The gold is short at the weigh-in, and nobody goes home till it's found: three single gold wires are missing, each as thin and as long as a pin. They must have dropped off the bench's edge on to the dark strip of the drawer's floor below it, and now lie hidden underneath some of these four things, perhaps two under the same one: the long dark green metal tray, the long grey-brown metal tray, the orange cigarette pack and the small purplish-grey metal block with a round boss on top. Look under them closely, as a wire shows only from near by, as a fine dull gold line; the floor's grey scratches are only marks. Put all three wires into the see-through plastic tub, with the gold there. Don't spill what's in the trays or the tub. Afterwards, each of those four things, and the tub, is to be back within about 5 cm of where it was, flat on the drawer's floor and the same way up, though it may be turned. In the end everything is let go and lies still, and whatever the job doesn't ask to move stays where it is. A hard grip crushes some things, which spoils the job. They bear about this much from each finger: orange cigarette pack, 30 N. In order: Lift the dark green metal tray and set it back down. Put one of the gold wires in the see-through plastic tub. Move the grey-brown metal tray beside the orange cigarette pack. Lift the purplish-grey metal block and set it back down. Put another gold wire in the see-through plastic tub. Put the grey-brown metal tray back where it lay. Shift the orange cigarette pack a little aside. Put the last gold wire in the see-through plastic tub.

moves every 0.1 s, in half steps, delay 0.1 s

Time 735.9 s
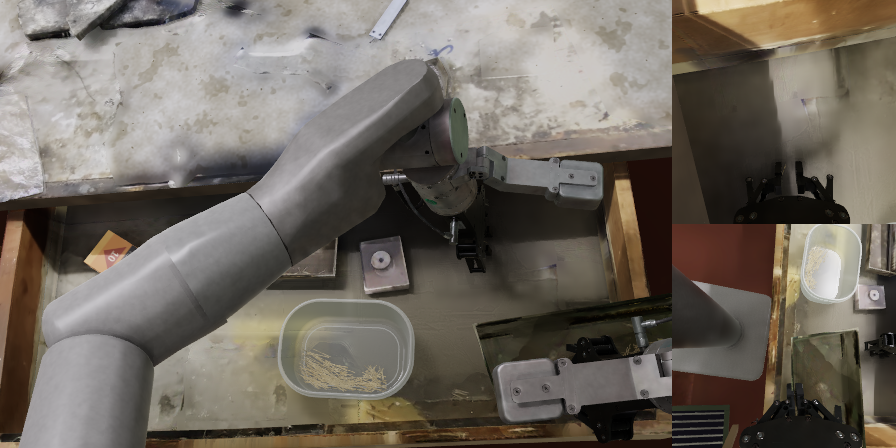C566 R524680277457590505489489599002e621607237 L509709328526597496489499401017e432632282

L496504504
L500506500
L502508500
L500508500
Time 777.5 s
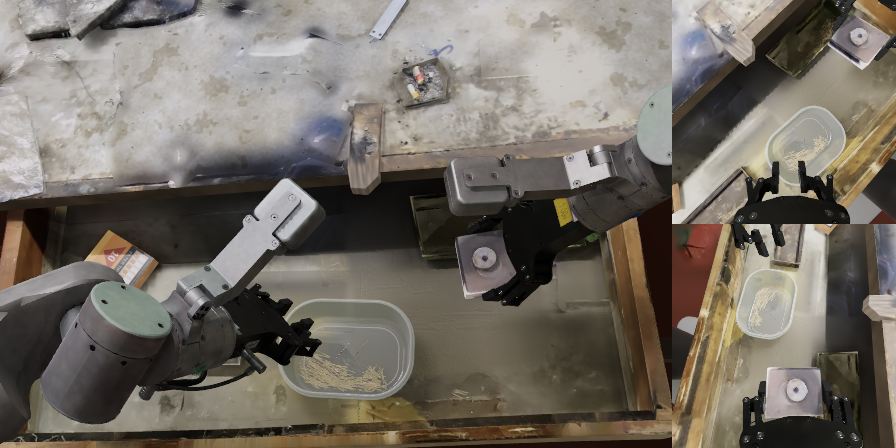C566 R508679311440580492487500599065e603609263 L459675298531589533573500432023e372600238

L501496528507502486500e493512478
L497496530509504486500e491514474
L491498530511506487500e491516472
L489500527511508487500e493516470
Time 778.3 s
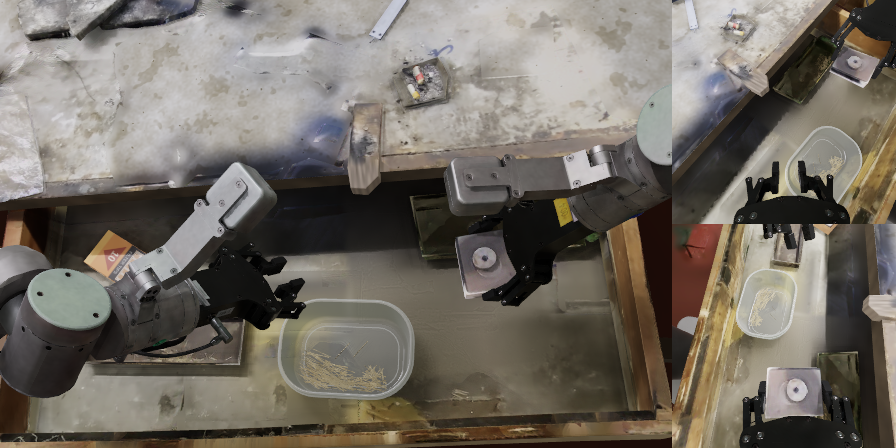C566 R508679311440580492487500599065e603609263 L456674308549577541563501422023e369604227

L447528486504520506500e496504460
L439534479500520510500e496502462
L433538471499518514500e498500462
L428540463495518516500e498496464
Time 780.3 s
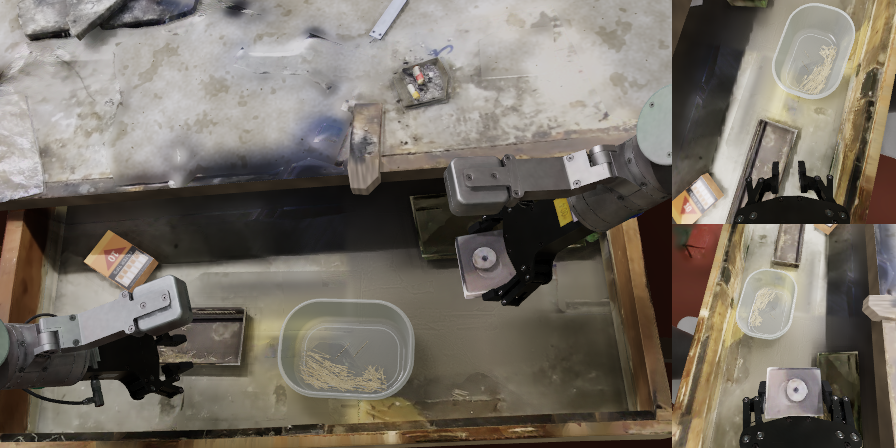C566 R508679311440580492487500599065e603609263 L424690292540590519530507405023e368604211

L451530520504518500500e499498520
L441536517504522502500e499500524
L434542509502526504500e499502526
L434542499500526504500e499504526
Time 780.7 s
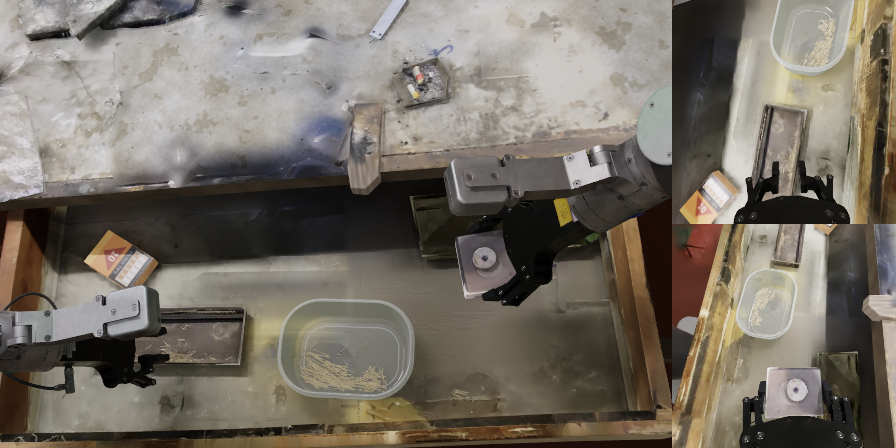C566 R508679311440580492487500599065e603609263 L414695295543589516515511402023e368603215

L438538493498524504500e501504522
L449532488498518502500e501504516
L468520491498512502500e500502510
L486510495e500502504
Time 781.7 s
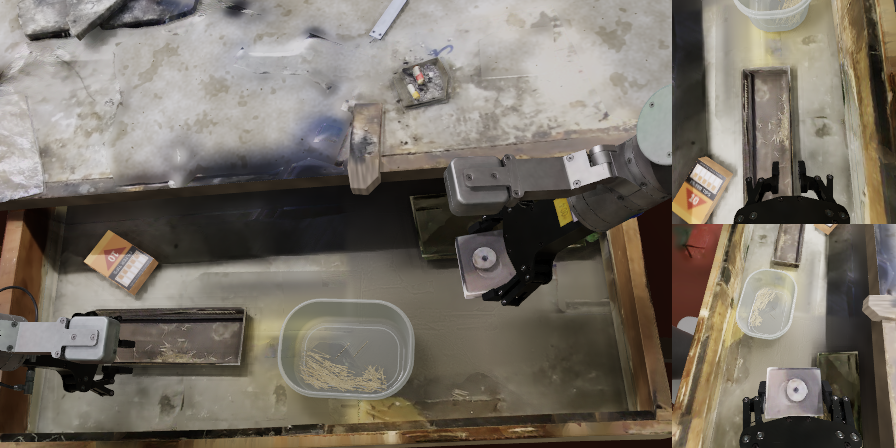C566 R508679311440580492487500599065e602609264 L402703293542590508498510401023e368605219

R430570543e426538551
R402594544e397550561
R389598533e382556553
R397584521e392550539
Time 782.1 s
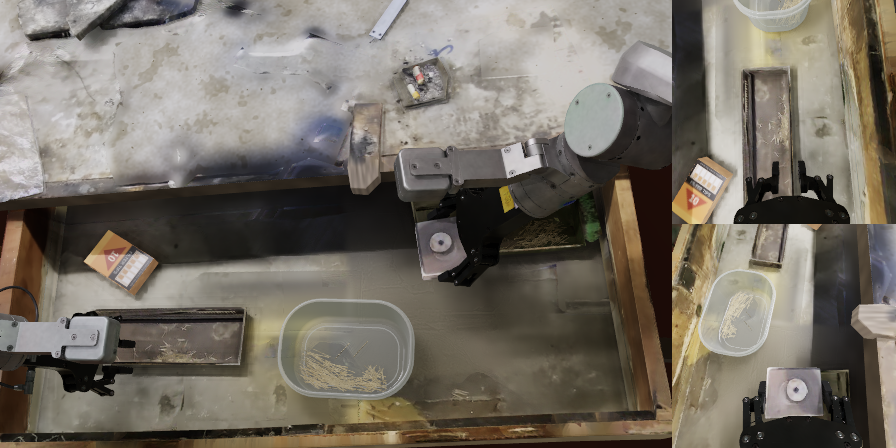C566 R494692321440580493488499599065e589615272 L402703293542590508498510401023e368605219

R426558507e425534521
R464528500e466516508
R490508496
hold
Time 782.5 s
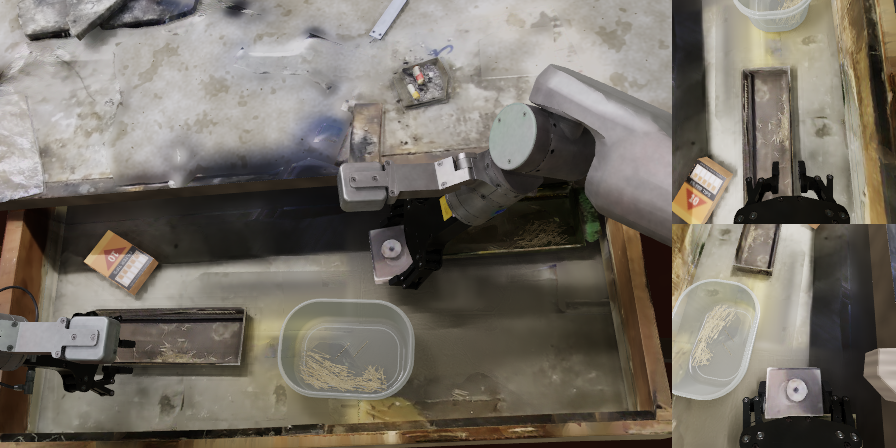C566 R482701323440580492487500599065e575621277 L402703293542590508498510401023e368605219

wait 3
R490508498 L502504498
R480514497 L502508498
R476516495 L502508498
R484522495 L502510496
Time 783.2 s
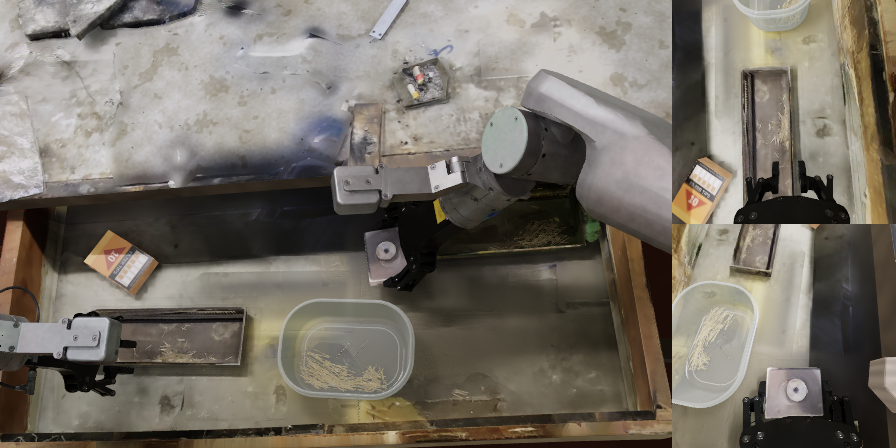C566 R480703322440580492487500599065e574622277 L402703294542590508497510401023e368605220

R494528498 L502514496
R496532496 L502516496
R496522496 L502512496
R496516496 L502518498
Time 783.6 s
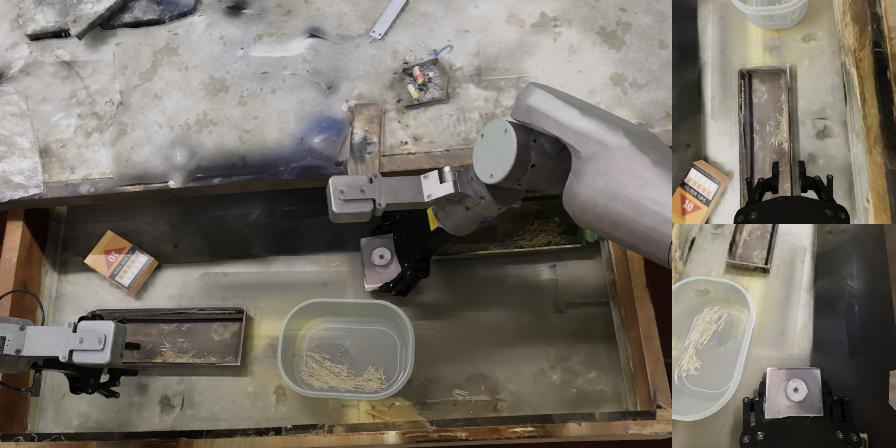C566 R479708322440580492487500599065e571625277 L402705293542590508497510401023e368605220

R498514498 L504526498
R500510498500500500514 L504520496500502500477
R500504498500500500506 L502508496500502500477
R500502498500500500505 L498502498500500500487
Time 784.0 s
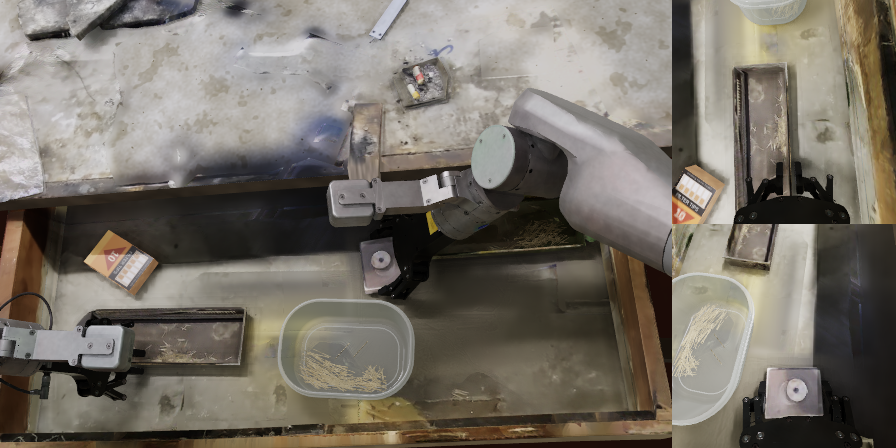C566 R478709322440580492487500599067e570626276 L403709293542590508497511401008e368606222

hold
hold
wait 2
R500492500 L500500498
R500480500 L500498498
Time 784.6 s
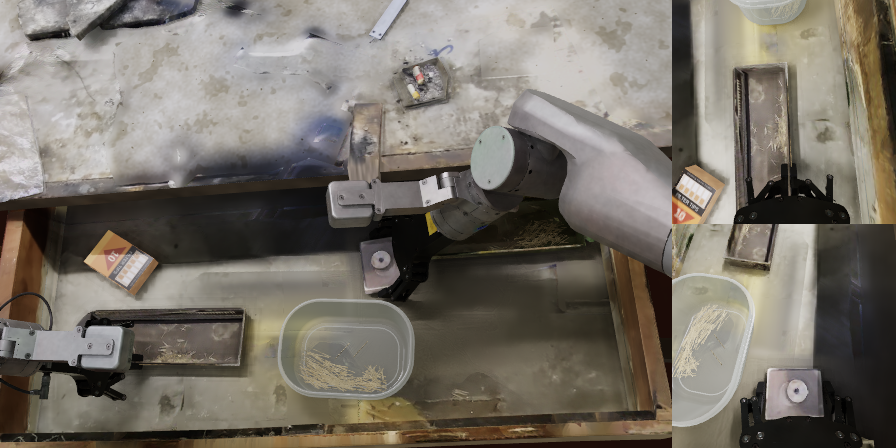C566 R478709322440580492487500599070e570626276 L403709293542590508497511401002e368606222

R502470502 L500494498
R502466504 L500490498
R502476504 L500490502
R522466499 L502474506
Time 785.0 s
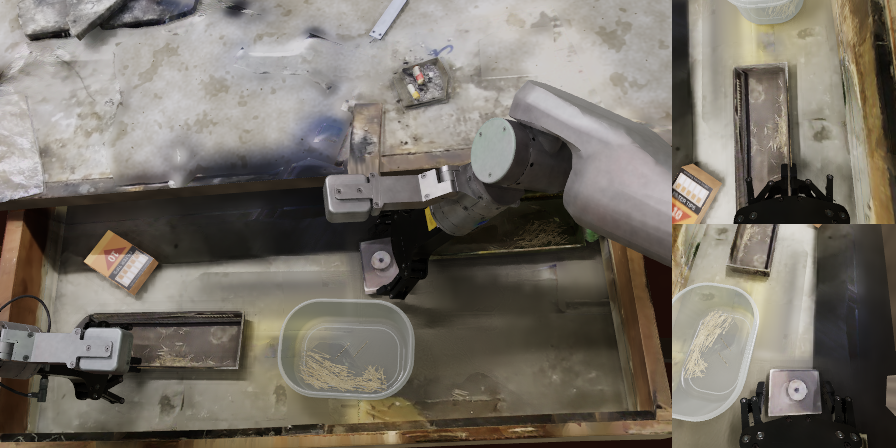C566 R478705322440580492487500599070e573623277 L403708292542590508497510401002e368605221

R542452492 L502458506
R565438487 L513444515
R575436479 L521438521
R585434474 L540432534
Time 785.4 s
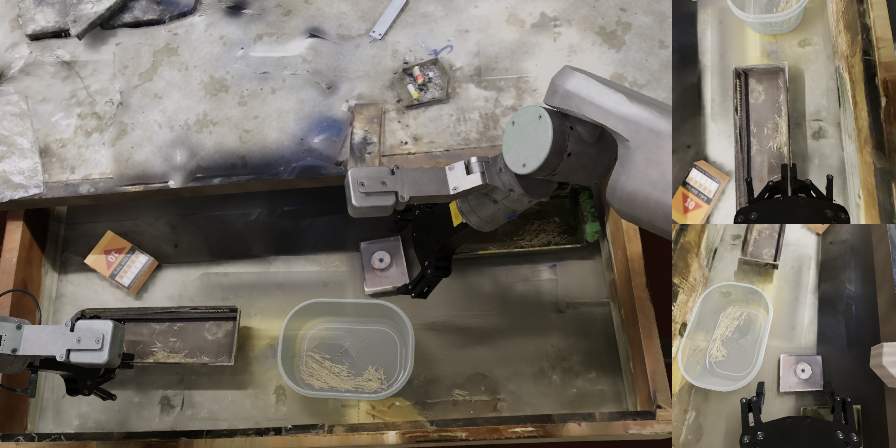C566 R487696318440580491487501599070e583618274 L404701293542591507497509400002e368604219

R587432474 L550430544
R589430474 L560430551
R587430474 L564430553
R553456486 L542454534
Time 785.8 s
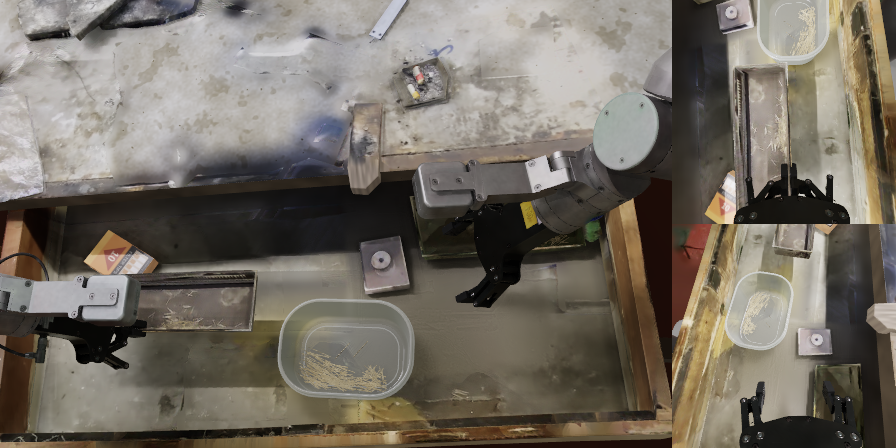C566 R503683312440580491486501599070e598611267 L412689300542591507498509400002e368605221

R520482499 L519478517
R502496500 L502494504
L502494504
L502494504
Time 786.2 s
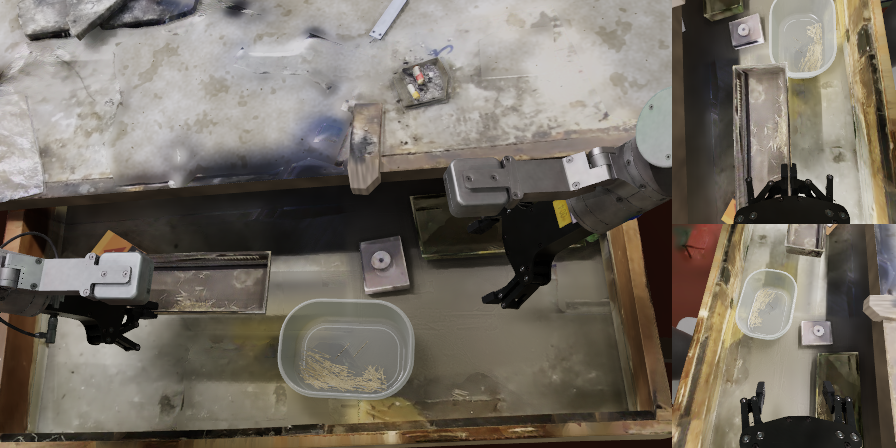C566 R508679311440580492487500599070e603608263 L416685303542590508497510401002e368606224

L502494504
L502496504
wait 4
L508506510e503504514
L528526537e508514546
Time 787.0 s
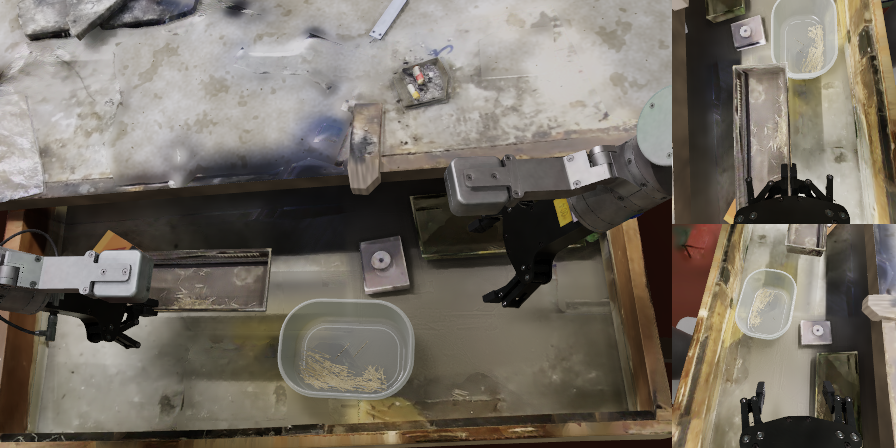C566 R508679311440580492487500599070e603608263 L417685303542590508497511401002e369606226

L551550564500498498499e518528581
L569566573e528536597
L571566561e532534591
L552550538e527524563
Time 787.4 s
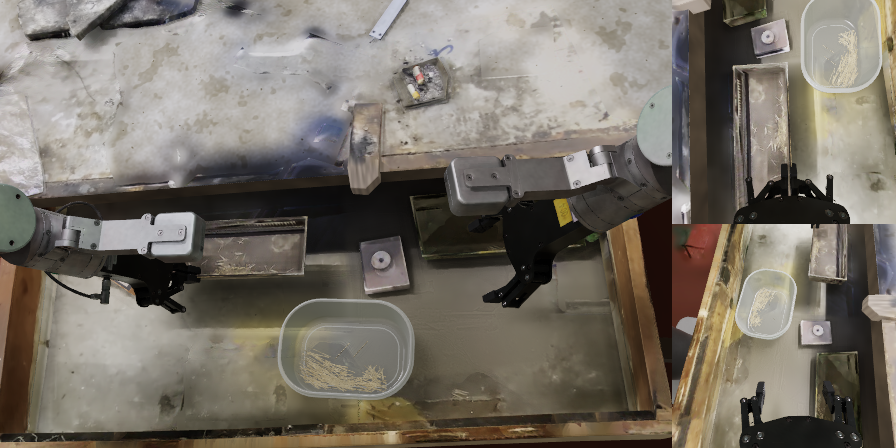C566 R508679311440580492487500599070e603608263 L427694316543590510498512401002e372611238

L521524515e513512527
L502510502
L496504498
L498504498
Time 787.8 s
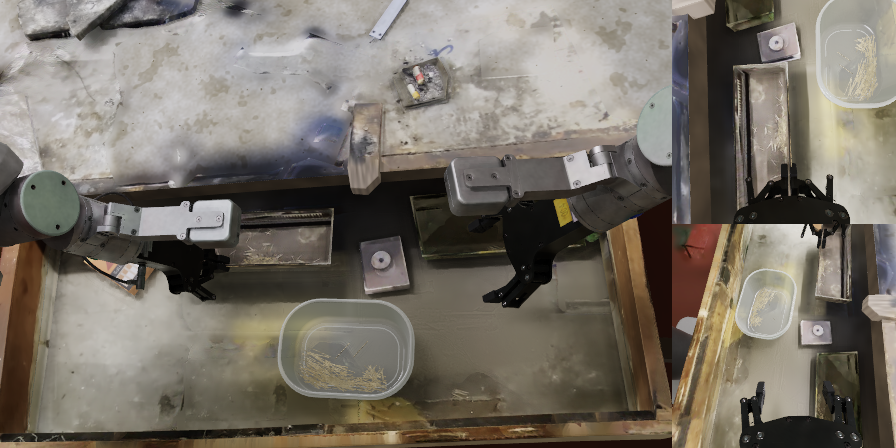C566 R508679311440580492487500599070e603608263 L432698320543590509498511401002e375613245

L498504498
L498504498
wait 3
L500512500
L502524498
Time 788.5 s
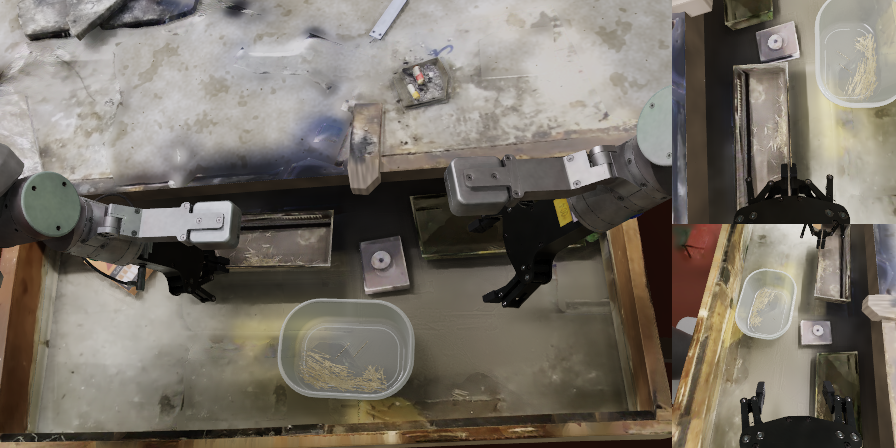C566 R508679311440580492487500599070e603608263 L431699320543590509498511401002e375613245

L506532496
L504522496
L504522496
L504526498
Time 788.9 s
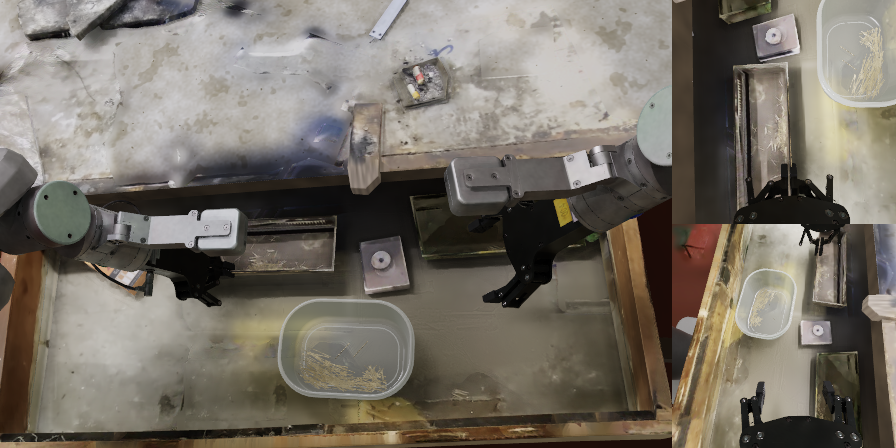C566 R508679311440580492487500599070e603608263 L432703319543590509498511401002e375615246

L506532494
L504522496
L502516496
L502514498
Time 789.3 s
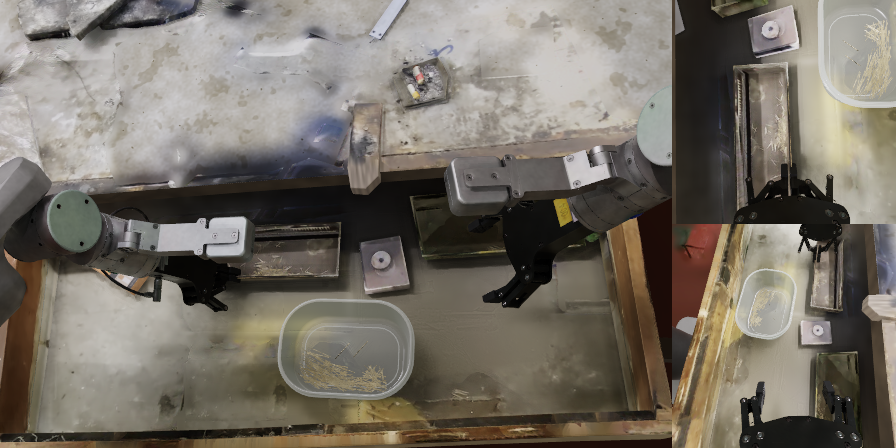C566 R508679311440580492487500599070e603608263 L433707319543590509498511401002e376616247

L502510498500500502523
L502506498498500502523
L502502496498500500518
hold
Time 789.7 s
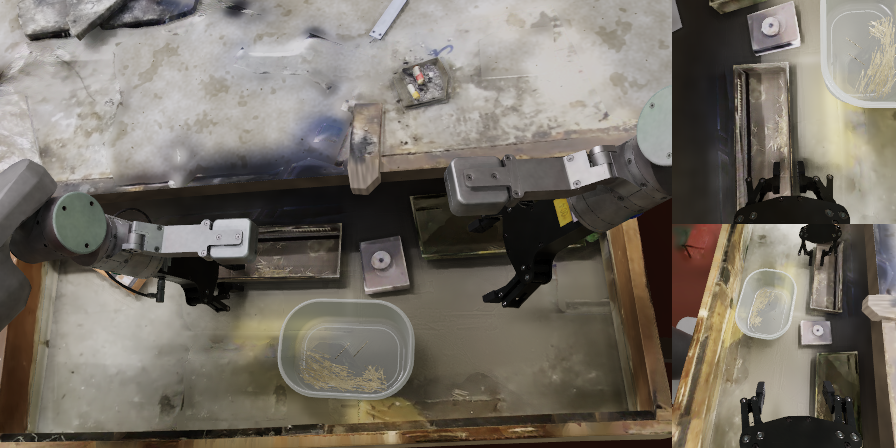C566 R508679311440580492487500599070e603608263 L433709319542590509498511401022e376616247

hold
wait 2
L500480500
L500460500
L476442497502500500540
